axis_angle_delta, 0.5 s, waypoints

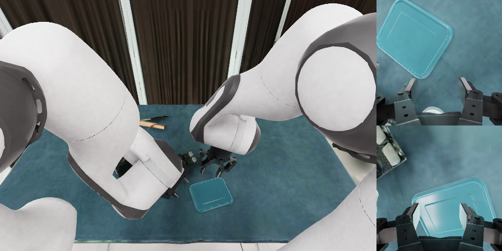R 370 -96 80, -11 25 -96, -11 -96 -24, 49. L 309 17 81, 11 -37 -92, -74 59 -32, 50. Camera -81 -11 752, 72 0 -69, -1 -100 -1

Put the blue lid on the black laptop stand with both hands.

right position: -3.0 -6.6 -1.7; rotation: 0.25 -0.31 0.92 23.0; gripper: 5.0
left position: -0.5 -5.1 -1.8; rotation: 0.06 -0.08 -0.99 31.1; gripper: 5.0
